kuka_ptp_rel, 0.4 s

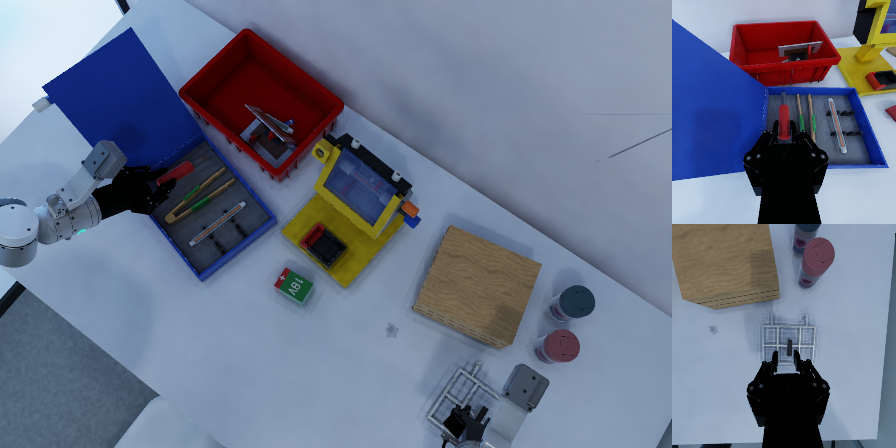R joints 74 66 -80 -100 122 51 -48, 494 -319 81, 40 0 -92, 6 -100 2, 29. L joints -67 77 100 -105 -83 -1 17, 511 316 51, 82 -19 -54, -23 -97 -1, 20. Camera 383 -143 1030, 23 17 -96, 60 -80 0

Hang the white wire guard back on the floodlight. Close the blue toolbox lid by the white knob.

R: PTP_REL {A1 -0.07, A2 0.30, A3 -0.12, A4 1.40, A5 3.54, A6 -0.15, A7 -1.46}
R: GRIP(29.9)
L: PTP_REL {A1 5.77, A2 -1.05, A3 -4.98, A4 1.56, A5 1.42, A6 -0.40, A7 -0.28}
L: GRIP(0.0)
